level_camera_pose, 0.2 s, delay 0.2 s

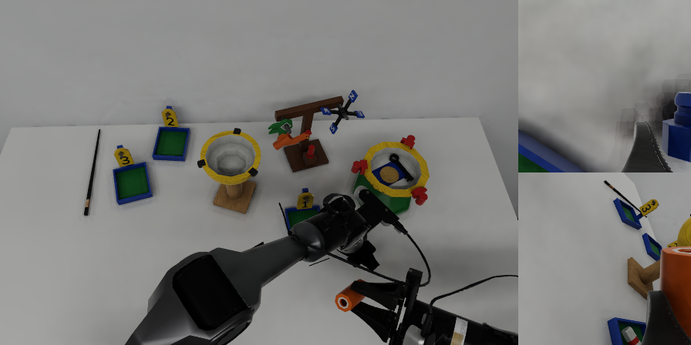R 152 618 147, -85 26 45, 12 -74 66, 27. L 188 762 288, 26 94 20, 60 0 -80, 42. Camera 782, 0 86 52, 100 0 0
R538654287415526545512426566027 L547690322526594520560500420042

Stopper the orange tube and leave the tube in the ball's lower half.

R538654287414526545512426566000 L547690322527594520560500420036
